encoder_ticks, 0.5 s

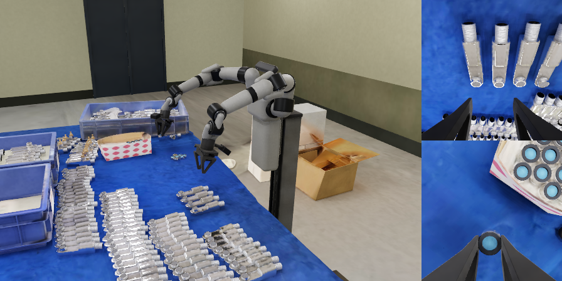R joints -72 65 -70 -91 53 42 -36, 485 -305 84, 30 26 -92, 67 -74 1, 22. L joints -103 46 -108 -66 -49 -53 -11, 453 326 133, 24 2 -97, -11 99 -1, 43. Camera 908 1703 787, -32 -88 -34, -94 34 0
1234,2791,1257,1018,2648,2528,1643,22,875,2571,816,1298,1493,1447,1928,43

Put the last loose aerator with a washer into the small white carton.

1176,2627,1277,1163,2301,2424,1446,11,875,2571,816,1298,1493,1447,1928,44
